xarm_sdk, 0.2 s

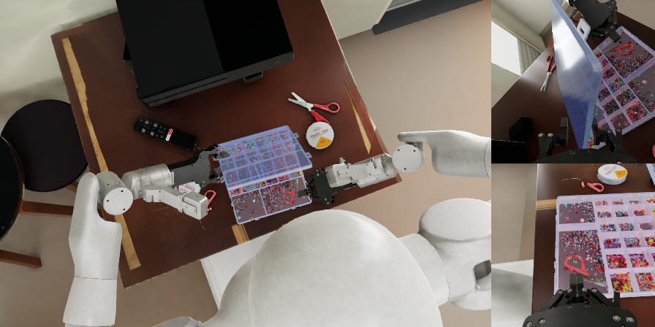R 181 -107 21, 7 87 -49, 100 -8 0, 0. L 309 50 98, -1 -89 -46, -74 32 -60, 28. Camera 132 61 1108, 15 -6 -99, -36 -93 0
right.set_servo_cartesian([181.3, -106.7, 20.6, 179.6, -60.5, 85.6])
right.set_gripper_position(0)
left.set_servo_cartesian([309.3, 49.8, 97.7, -127.9, -41.0, -153.6])
left.set_gripper_position(339)

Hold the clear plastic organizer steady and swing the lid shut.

right.set_servo_cartesian([181.2, -108.6, 18.7, 179.9, -60.0, 85.3])
left.set_servo_cartesian([296.2, 49.1, 93.4, -126.1, -35.0, -161.6])
left.set_gripper_position(338)
